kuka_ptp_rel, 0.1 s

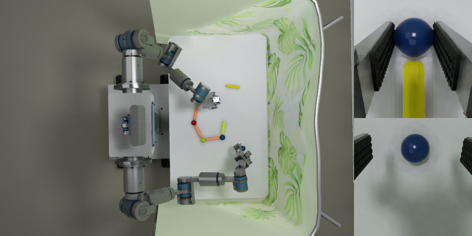R joints 145 -94 -92 -61 10 98 -29, 602 -170 69, 28 21 -94, 59 -80 0, 74. L joints 51 92 127 91 -3 -105 135, 457 130 22, 44 6 -90, 15 -99 0, 33. Camera 163 26 1991, 2 0 -100, 100 -2 2

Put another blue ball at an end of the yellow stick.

R: GRIP(74.9)
L: PTP_REL {A1 0.04, A2 -0.08, A3 -0.03, A4 0.11, A5 -0.03, A6 -0.03, A7 0.03}
L: GRIP(23.1)
